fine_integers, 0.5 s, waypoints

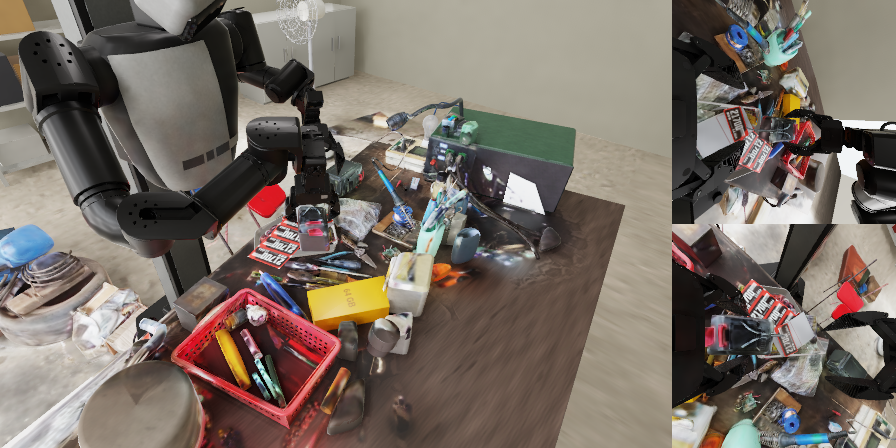R 293 103 140, -24 29 -93, 76 64 0, 76. L 229 240 172, 56 -56 -61, -71 -71 0, 92. Camera 762 -529 733, -42 67 -61, 84 54 1
29298,10311,13994,-11743,-25286,-2301,7649,22931,23970,17161,23541,-9720,11663,9240

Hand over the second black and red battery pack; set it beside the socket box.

29295,10296,13987,-11743,-25285,-2292,3487,26510,13515,14888,22899,-10658,11233,9240
